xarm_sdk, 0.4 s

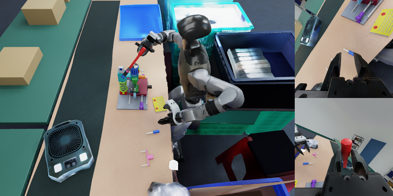R 254 -28 325, 33 91 23, 77 -40 49, 20. L 163 233 116, 66 -28 -70, -70 -57 -44, 30. Camera 260 737 948, -3 -61 -79, -100 5 0
right.set_servo_cartesian([254.3, -27.6, 325.2, 64.7, -57.3, -178.3])
right.set_gripper_position(204)
left.set_servo_cartesian([163.1, 232.6, 116.0, -148.1, -34.7, -70.4])
left.set_gripper_position(307)

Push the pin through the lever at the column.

right.set_servo_cartesian([254.4, -27.7, 325.1, 64.6, -57.3, -178.2])
right.set_gripper_position(0)
left.set_servo_cartesian([154.4, 230.0, 102.7, -151.8, -44.7, -51.2])
left.set_gripper_position(361)
